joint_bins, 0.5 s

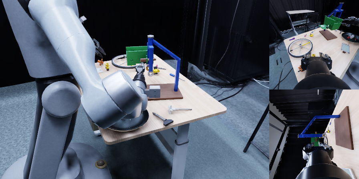R joints -33 34 -49 102 129 -3 -35, 387 17 183, 48 88 4, 1 4 -100, 26. L joints 140 -26 -75 -104 -48 -2 33, 303 421 108, 59 -45 -68, -60 -80 0, 47. Camera -24 -905 628, 33 81 -49, 93 -38 -1

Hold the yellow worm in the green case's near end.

128 128 128 128 128 128 128 64 124 139 142 141 129 118 125 117
